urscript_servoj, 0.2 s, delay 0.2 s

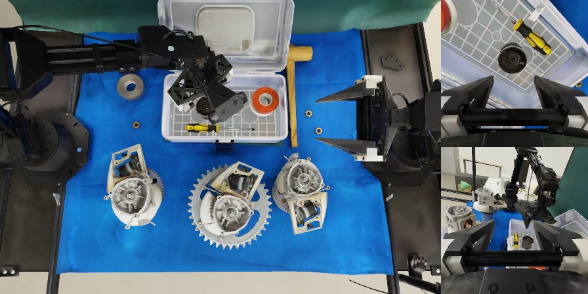R joints 0 -54 70 -1 -14 -10, 2 -182 276, 1 100 -2, 98 0 19, 63. L joints 16 18 2 -1 71 69, 120 57 99, -1 2 -100, -61 79 2, 62. Camera -156 9 784, 21 0 -98, 0 -100 0
servoj([0.0041, -0.9484, 1.2168, -0.0144, -0.2448, -0.1674]) # right
rq_move(0) # right
servoj([0.2827, 0.3194, 0.0285, -0.0089, 1.2465, 1.2002]) # left
rq_move(2) # left

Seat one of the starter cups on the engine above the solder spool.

servoj([0.2645, 0.3206, 0.0464, -0.0049, 1.2084, 1.1983]) # left
